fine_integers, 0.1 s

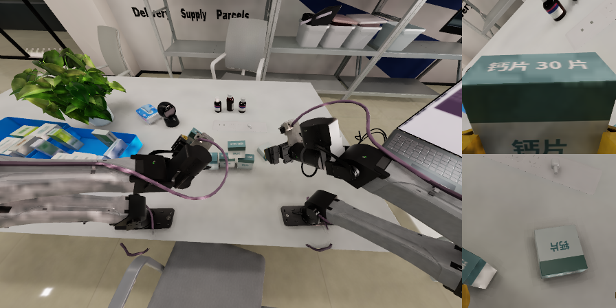R 217 -199 161, 73 26 -63, 37 -93 5, 94. L 228 129 165, 95 2 -33, -20 -74 -64, 64. Camera -89 -3 547, 58 -2 -82, -2 -100 1
21690,-19940,16145,-26804,-5548,-12875,9361,22760,12879,16529,-21105,7953,-14929,6354

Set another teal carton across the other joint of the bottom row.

22819,-21540,14021,-25935,-7725,-11527,9361,21715,8621,18248,-22571,2982,-19130,5640
